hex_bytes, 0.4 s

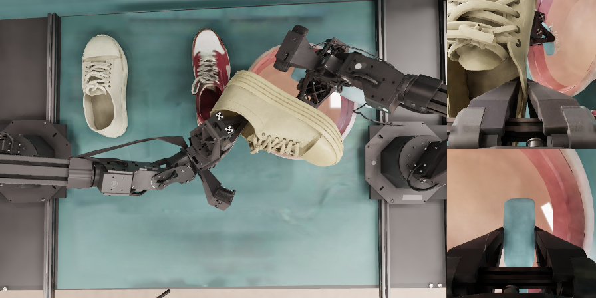R 204 784 196, -12 98 17, 46 -10 88, 31. L 45 652 77, 80 31 51, -17 94 -30, 3. Camera 854, 0 100 3, 100 0 0

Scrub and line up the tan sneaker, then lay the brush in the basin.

7757D953E67D9066C5FFF6878F774B78A7D083FFFF
